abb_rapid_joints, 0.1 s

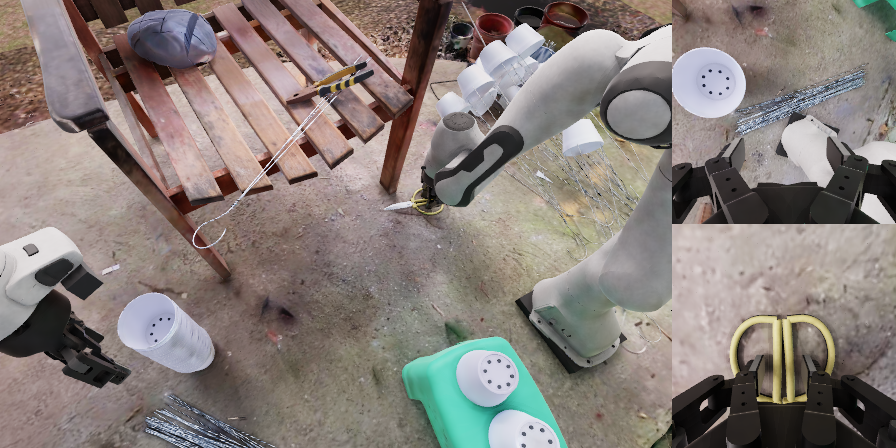R joints 17 20 -1 -146 0 166 77, 428 -364 18, 0 -1 -100, -96 27 0, 35. L joints -7 -47 -3 -138 -11 79 10, 231 395 442, -24 -10 -97, -88 -41 26, 73. Camera 18 156 969, 42 -22 -88, -45 -89 0
T_ROB_R: MoveAbsJ [16.6,19.9,-0.5,-146.3,0.0,166.3,76.8], vmax, fine, tool0;
T_ROB_R: g_MoveTo 34.5;
T_ROB_L: MoveAbsJ [-6.7,-46.9,-3.4,-138.2,-10.6,78.7,10.5], vmax, fine, tool0;
T_ROB_L: g_MoveTo 72.9;

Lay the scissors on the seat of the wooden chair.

T_ROB_R: MoveAbsJ [16.4,19.4,-0.5,-146.5,-0.1,166.0,76.4], vmax, fine, tool0;
T_ROB_R: g_MoveTo 0.4;
T_ROB_L: g_MoveTo 73.1;
